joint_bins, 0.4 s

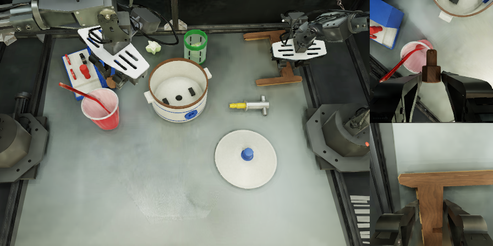R joints -60 -8 53 -11 35 36, 242 -348 27, 21 2 -98, -5 100 1, 34. L joints 6 3 -5 6 101 -40, 62 136 239, 6 15 -99, -64 -75 -15, 26. Camera -317 -14 778, 44 -1 -90, -3 -100 0

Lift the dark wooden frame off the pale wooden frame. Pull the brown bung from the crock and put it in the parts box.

128 128 128 128 128 128 0 152 97 162 114 114 176 0
